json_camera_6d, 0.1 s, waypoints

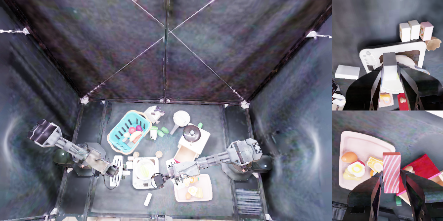R 53 364 1030, 2 44 90, -39 -83 41, 25. L -227 350 1047, 19 40 90, 4 -92 40, 19. Camera 1225, 2 -44 -90
{"right": {"position": [0.053, 0.364, 1.030], "rotation": [-0.922, 0.353, -0.157, -0.386, -0.825, 0.413], "gripper": 0.025}, "left": {"position": [-0.227, 0.350, 1.047], "rotation": [-0.980, 0.038, 0.194, 0.042, -0.918, 0.395], "gripper": 0.019}}

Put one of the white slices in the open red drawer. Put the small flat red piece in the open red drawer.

{"right": {"position": [0.073, 0.332, 1.038], "rotation": [-0.850, 0.477, -0.222, -0.526, -0.761, 0.380], "gripper": 0.000}, "left": {"position": [-0.226, 0.350, 1.044], "rotation": [-0.979, 0.034, 0.203, 0.050, -0.917, 0.396], "gripper": 0.000}}
